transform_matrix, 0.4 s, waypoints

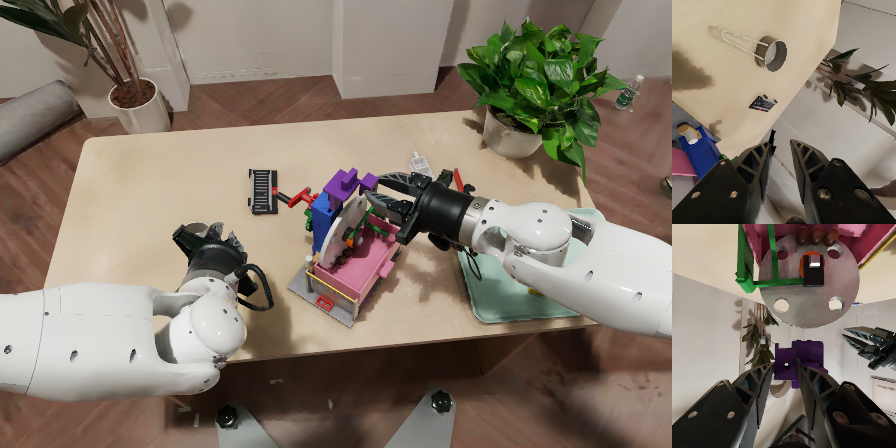R 504 -68 259, 60 76 -24, -79 62 0, 25. L 466 178 202, 89 5 -46, 33 63 70, 19. Camera 83 16 816, 53 -2 -85, -5 -100 0
right matrix: -0.149 -0.785 0.601 0.504 -0.190 0.619 0.762 -0.068 -0.970 -0.001 -0.242 0.259; gripper: 0.025
left matrix: -0.324 0.329 0.887 0.466 0.773 0.632 0.048 0.178 -0.545 0.701 -0.460 0.202; gripper: 0.019

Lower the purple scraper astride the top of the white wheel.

right matrix: -0.142 -0.796 0.588 0.503 -0.201 0.605 0.770 -0.066 -0.969 -0.009 -0.246 0.253; gripper: 0.000
left matrix: -0.324 0.329 0.887 0.466 0.774 0.632 0.048 0.178 -0.544 0.702 -0.459 0.202
